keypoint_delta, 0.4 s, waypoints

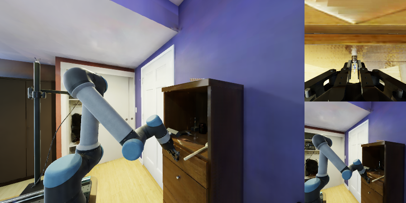R 141 342 584, 47 84 26, 49 -1 -87, 11. Camera 497, 0 0 100, 100 0 0

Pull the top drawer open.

R450501471503500491492500511
